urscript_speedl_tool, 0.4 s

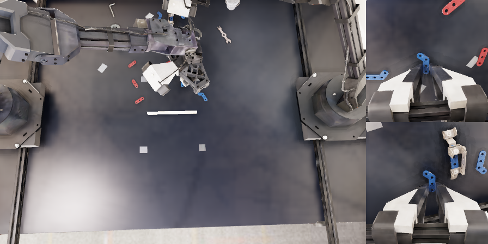R 2 761 572, -7 100 2, -97 -7 21, 8. L 11 772 337, -1 100 1, -59 -1 81, 9. Camera 785, 0 97 25, 100 0 0

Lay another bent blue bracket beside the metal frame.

speedl(in_tool([0.000, 0.000, -0.005, -0.01, 0.01, 0.00]), a=5) # right
rq_move(153) # right
speedl(in_tool([0.004, 0.011, -0.050, 0.00, 0.01, -0.09]), a=5) # left
rq_move(245) # left
